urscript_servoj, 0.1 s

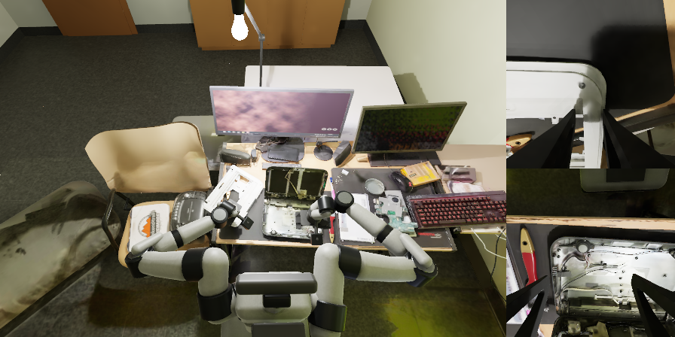R joints -17 82 -15 -142 -20 -48 -86, 306 -187 87, -1 -1 -100, 2 100 -1, 89. L joints -35 64 -56 -136 -47 28 -86, 377 162 29, 10 15 -98, -85 53 -1, 29. Camera -130 43 1156, 57 0 -82, -2 -100 -1
servoj([-0.2976, 1.4258, -0.2682, -2.4757, -0.3404, -0.8295, -1.5083]) # right
rq_move(2) # right
servoj([-0.6107, 1.1193, -0.9799, -2.3789, -0.8218, 0.4855, -1.4949]) # left
rq_move(174) # left

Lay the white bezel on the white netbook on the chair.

servoj([-0.2977, 1.4281, -0.2656, -2.4692, -0.3396, -0.8367, -1.5047]) # right
servoj([-0.6051, 1.1158, -0.9804, -2.3694, -0.8193, 0.4905, -1.4901]) # left
rq_move(173) # left
